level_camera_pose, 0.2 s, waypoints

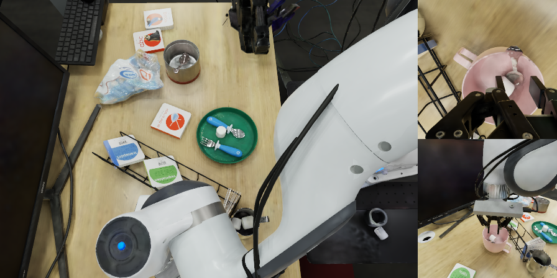R -99 717 16, 1 100 0, -78 1 -62, 36. Camera 851, 0 93 37, 100 0 0
R475679254501600500422501438036

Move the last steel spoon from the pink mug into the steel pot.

R477681251500600500422500438036
